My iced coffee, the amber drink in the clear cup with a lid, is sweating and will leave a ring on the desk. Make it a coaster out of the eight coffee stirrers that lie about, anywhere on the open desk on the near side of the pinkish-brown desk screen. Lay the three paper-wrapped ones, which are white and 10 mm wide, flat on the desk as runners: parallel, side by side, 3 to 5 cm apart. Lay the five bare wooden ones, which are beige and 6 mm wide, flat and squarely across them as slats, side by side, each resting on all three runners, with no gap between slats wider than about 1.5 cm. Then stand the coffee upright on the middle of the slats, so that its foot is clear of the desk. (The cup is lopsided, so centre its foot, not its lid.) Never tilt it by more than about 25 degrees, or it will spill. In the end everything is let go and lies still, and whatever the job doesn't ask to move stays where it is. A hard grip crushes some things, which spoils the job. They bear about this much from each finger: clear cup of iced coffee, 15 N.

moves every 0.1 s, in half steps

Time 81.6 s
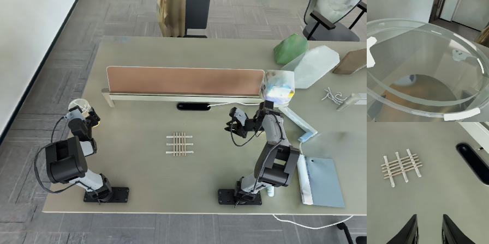C559 R557708368427562528537502593027 L381711392470519593590474534076

L636488473500534500500
L658506463494540498500
L668516459490542498500
L664520457490540498500
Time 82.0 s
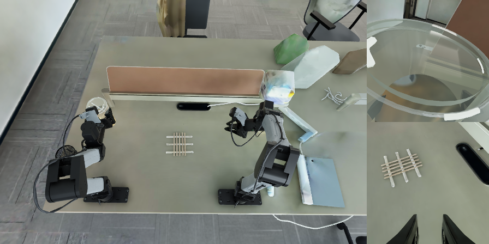C559 R557708368427562528537502593027 L408706389494516599596474510076

L658522457490536500500
L654528455488534500500
L648530457488532502500
L644528457490530502500
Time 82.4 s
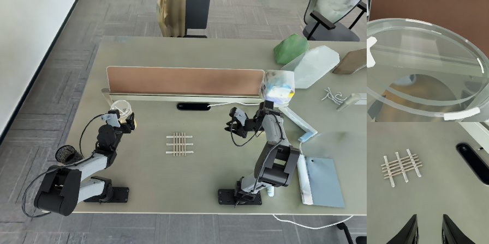C559 R557708368427562528537502593027 L437706383520517597595473485076

L640528459490530504500
L640528463492528504500
L642524469494528504500
L646510475500530502500
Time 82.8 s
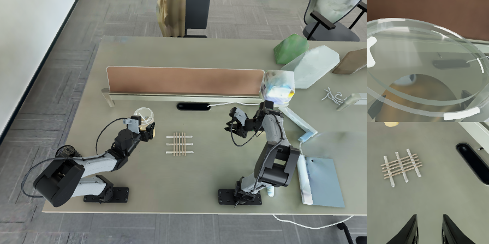C559 R557708368427562528537502593027 L463712375540524588591475466076

L648494477506530496500
L652486479508532494500
L642490479508530492500
L632496481506528494500
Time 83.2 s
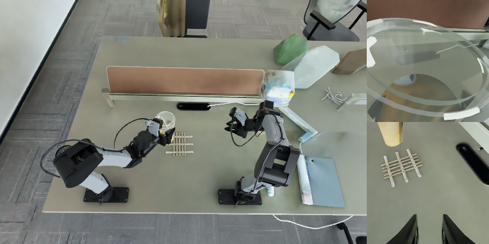C559 R557708368427562528537502593027 L486713372555524580583476450076

L598512485506522494500
L574526486504520496500
L540528490504516496500
L522522494504512496500
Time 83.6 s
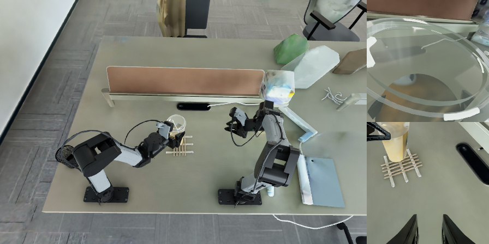C559 R557708368427562528537502593027 L499719370563524574578475442076

L512502494506508494500
L506492496506506494500
L504492496506504496500
L502498496
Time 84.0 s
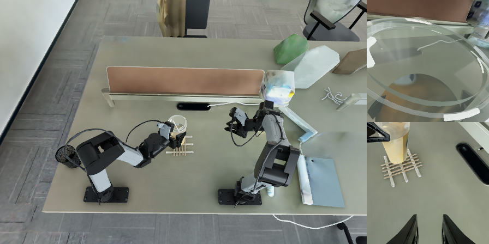C559 R557708368427562528537502593027 L500719370566521572575474440076

L500502496
L498506496
L498506496
L498508496
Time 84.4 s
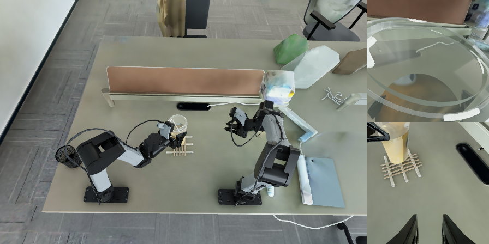C559 R557708368427562528537502593027 L501718370566520572574474439076

L496508496
L496508496
L496508498
hold
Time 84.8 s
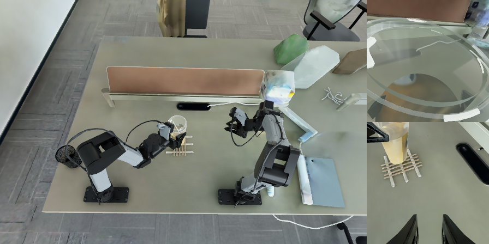C559 R557708368427562528537502593027 L501718369567520572574475438076

hold
hold
L504510498
L508520498
L506528500
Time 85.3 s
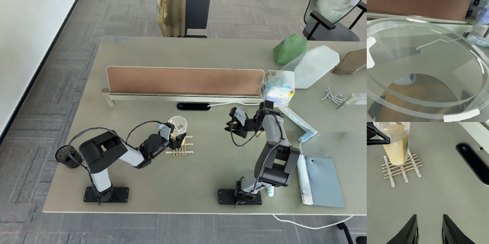C559 R557708368427562528537502593027 L501721370566521572575475438076

L504528500
L504518500
L504510500
L502504500
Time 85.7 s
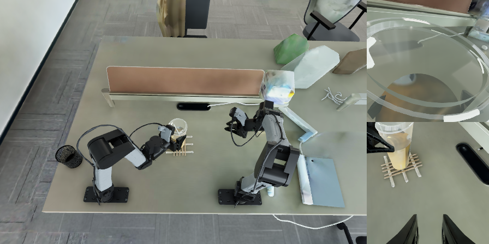C559 R557708368427562528537502593027 L501726370566523571575475439075

L502502498
hold
L502500498
hold
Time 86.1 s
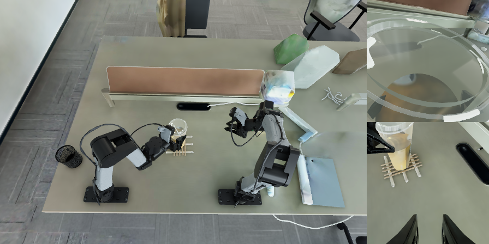C559 R557708368427562528537502593027 L501726370567521572574475438075

hold
hold
hold
L502500498498500500523
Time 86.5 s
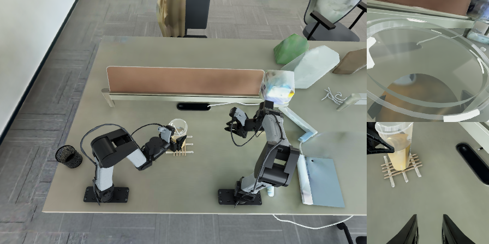C559 R557708368427562528537502593027 L501726369567520572574475438080

L500500500498500500523
L498506500498500502514
L498516500494500506500
L498520498494500506500
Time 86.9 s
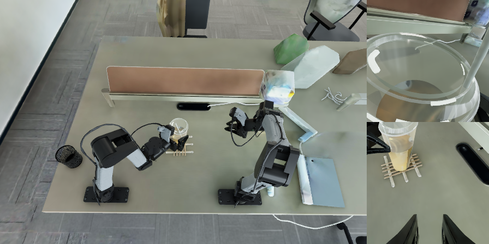C559 R557708368427562528537502593027 L502724370568516572573474437097

L498520498494500506500
L490520492494500506500
L486520486494500506500
L468518468496500506500
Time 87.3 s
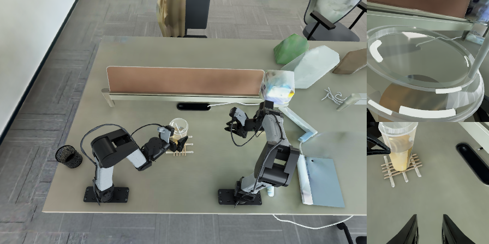C559 R557708368427562528537502593027 L500726368567520571574474438097

L454514452
L438498436498500502500
L432474432500498498500
L434450438500496498500
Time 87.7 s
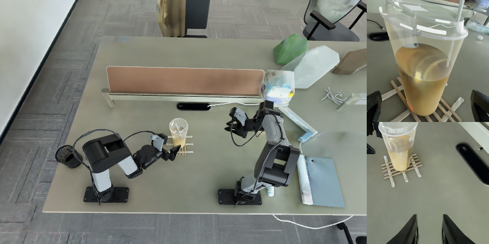C559 R557708368427562528537502593027 L491728357568525569574475437097

L440438444498496500500
L452458460494494504500
L460490472490494512500
L472534486486494520500
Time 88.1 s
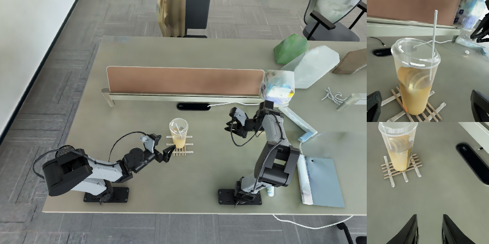C559 R557708368427562528537502593027 L486713351569517570572472437097

L478552492486496522500
L484546496490496518500
L488532496494498512500
L490520498496498508500
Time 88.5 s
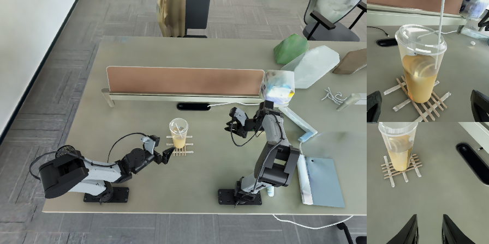C559 R557708368427562528537502593027 L485718350567525570574474438097

L490516498498498506500
L492512500
L494506500
hold
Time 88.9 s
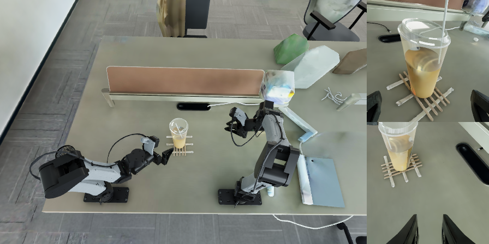C559 R557708368427562528537502593027 L483720350566527570575475439097

hold
hold
hold
hold
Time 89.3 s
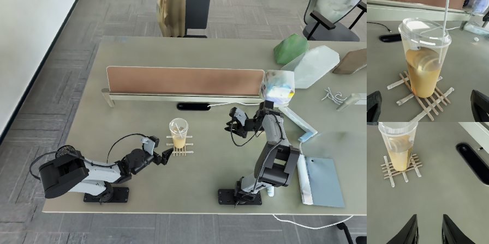C559 R557708368427562528537502593027 L483720350566527570575475439097

hold
hold
hold
hold
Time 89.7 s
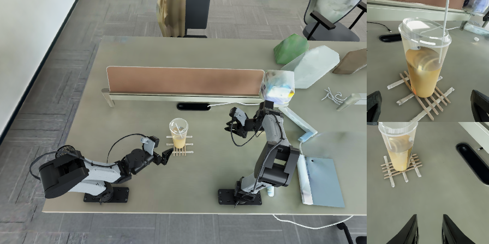C559 R557708368427562528537502593027 L483720350566528570575475439097

hold
hold
hold
hold
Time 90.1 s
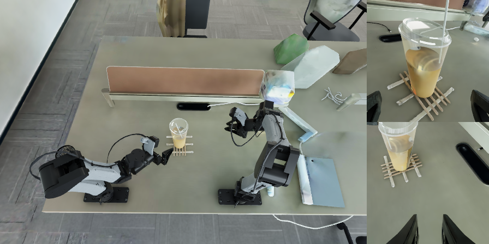C559 R557708368427562528537502593027 L483720350566527570575475439097

done
